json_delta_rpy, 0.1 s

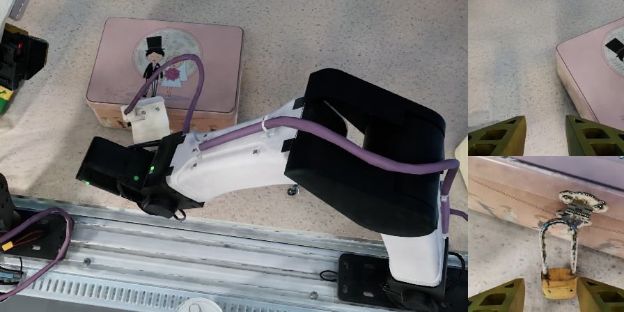R 162 94 38, 64 23 -73, 38 -93 4, 37. L 245 280 177, 75 -22 -63, -34 -94 -7, 28. Camera -135 -67 712, 41 5 -91, 13 -99 0

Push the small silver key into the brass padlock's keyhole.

{"right": {"position": {"x": 0.6, "y": -0.2, "z": -0.7}, "grip": 0.41}}
